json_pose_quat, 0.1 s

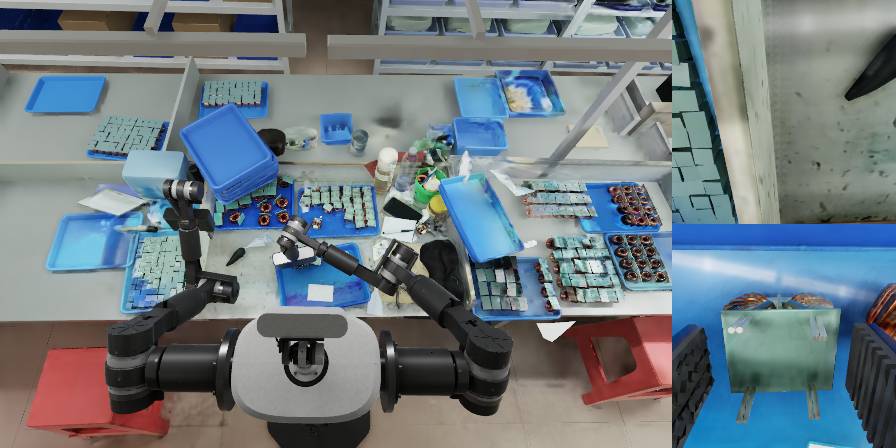R 423 72 49, 16 -8 -98, 21 -97 12, 47. L 483 427 167, -3 -1 -100, -3 -100 1, 80. Camera -107 -45 1378, 47 -1 -88, 1 -100 2
{"right": {"position": [0.423, 0.072, 0.049], "rotation": [0.050, 0.990, 0.112, 0.077], "gripper": 0.047}, "left": {"position": [0.483, 0.427, 0.167], "rotation": [0.003, 1.000, -0.015, -0.015], "gripper": 0.080}}

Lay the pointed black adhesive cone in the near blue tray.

{"right": {"position": [0.423, 0.072, 0.059], "gripper": 0.048}}
